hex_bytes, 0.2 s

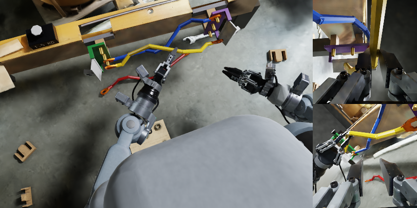R 236 911 276, -89 8 45, 40 62 67, 25. L 62 874 332, 50 -3 86, 2 -100 -5, 12. Camera 1206, 0 98 17, 100 0 0

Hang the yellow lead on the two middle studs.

7F68597C47A784D7D8C0D84882183F82A81D7D2FFF
